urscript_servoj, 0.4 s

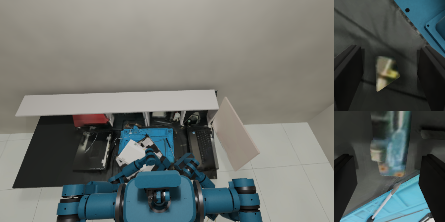R joints 101 -98 44 109 -1 -97 8, 339 -142 20, 33 27 -91, -63 78 0, 44. L joints -100 -106 155 -96 -29 97 53, 232 -50 16, -31 -40 -86, -79 61 0, 41. Camera -85 -18 1400, 54 -3 -84, -4 -100 1
servoj([1.7573, -1.7068, 0.7621, 1.8963, -0.0219, -1.6908, 0.1408]) # right
rq_move(98) # right
servoj([-1.7372, -1.8550, 2.7118, -1.6738, -0.4996, 1.7013, 0.9254]) # left
rq_move(110) # left

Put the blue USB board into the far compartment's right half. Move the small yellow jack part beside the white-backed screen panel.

servoj([1.7609, -1.7067, 0.7623, 1.8854, -0.0173, -1.6885, 0.1392]) # right
rq_move(101) # right
